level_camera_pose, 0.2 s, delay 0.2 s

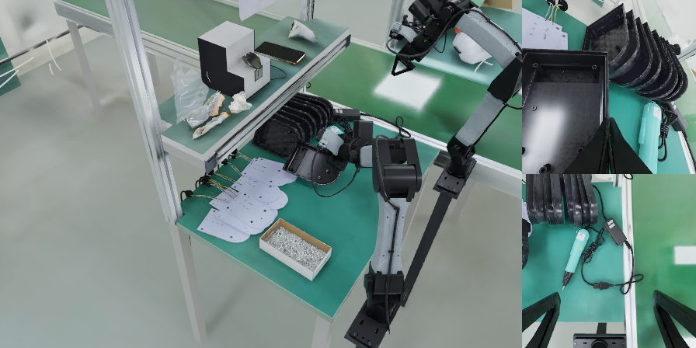R 451 757 1276, -39 89 24, 57 2 82, 98. L 212 959 1092, -49 51 70, 45 -54 71, 2. Camera 1059, 0 70 72, 100 0 0
R613689569461589524557502582098 L553740523451551570545446571002

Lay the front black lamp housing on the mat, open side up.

L560738516437551558549468581000
